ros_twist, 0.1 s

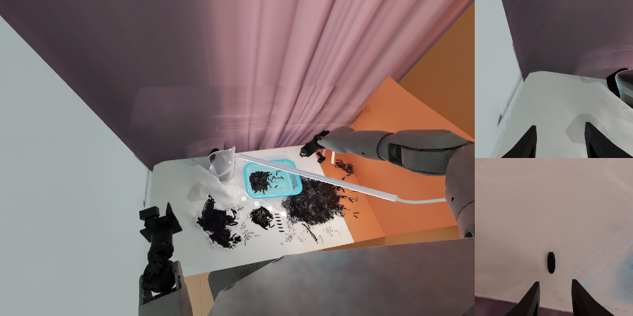R 523 -590 33, 24 14 -96, -24 97 8, 26. L 421 192 331, 92 -8 -38, -8 -100 0, 39. Base. Head -26 58. Camera 179 27 915, 47 -22 -85, -42 -91 1

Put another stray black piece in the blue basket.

right_twist: {linear: {x: -0.001, y: 0.005, z: -0.009}, angular: {x: 0.00, y: 0.00, z: 0.00}}
right_gripper: {position: 0.026}
left_twist: {linear: {x: 0.000, y: 0.000, z: 0.000}, angular: {x: 0.00, y: 0.00, z: 0.00}}
left_gripper: {position: 0.040}
cmd_vel: {linear: {x: 0.000, y: 0.000}, angular: {z: 0.00}}
head: {pan: 0.00, tilt: 0.00}
